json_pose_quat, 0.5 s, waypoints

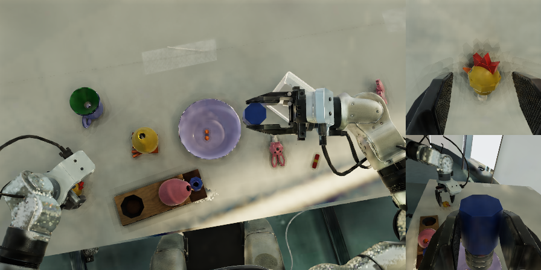R 291 -88 243, 15 99 -4, 98 -15 16, 33. L 246 270 26, 8 -11 -99, -84 -54 0, 53. Camera 146 16 822, 21 -3 -98, -16 -99 0
{"right": {"position": [0.291, -0.088, 0.243], "rotation": [0.408, -0.509, -0.511, -0.560], "gripper": 0.033}, "left": {"position": [0.246, 0.270, 0.026], "rotation": [0.030, 0.876, -0.478, 0.059], "gripper": 0.053}}

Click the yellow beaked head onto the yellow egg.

{"right": {"rotation": [0.408, -0.512, -0.510, -0.558], "gripper": 0.000}, "left": {"position": [0.246, 0.270, 0.022], "rotation": [0.029, 0.875, -0.481, 0.059], "gripper": 0.010}}
